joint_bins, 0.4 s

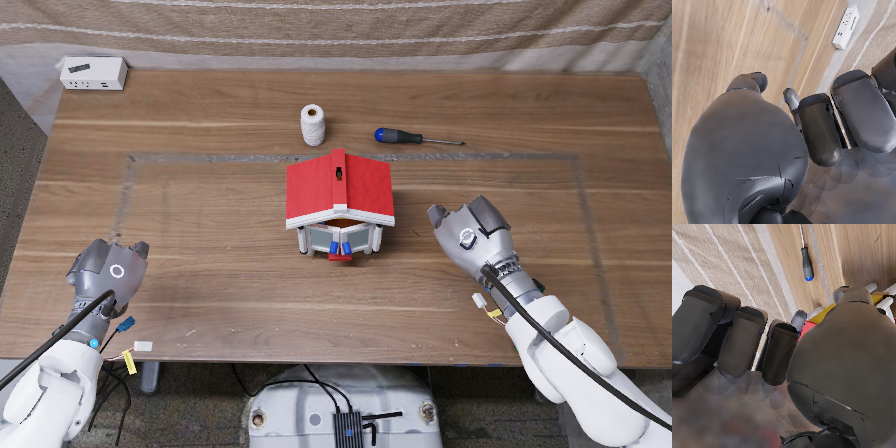R joints -83 -64 12 -153 -66 -12 39, 452 -167 281, 52 -14 -84, -83 -32 -46, 37, tips -37 -142 234, -34 -184 234, -14 -149 134, 6 -152 126, 27 -156 120. L joints 103 38 -35 -143 78 -14 -25, 421 371 209, 42 39 -82, 91 -16 39, 24, tips -40 150 231, -40 180 230, -9 137 133, 10 139 129, 36 142 126. Camera 108 25 1037, 43 -1 -90, -1 -100 0

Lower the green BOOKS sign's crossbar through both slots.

101 154 113 132 98 105 120 105 128 128 128 128 128 128 128 128 128 128 128 128 128 128 128 128 128 128 128 128 128 128 72 128 128 128 128 128 128 128 128 128 128 128 128 128 128 128
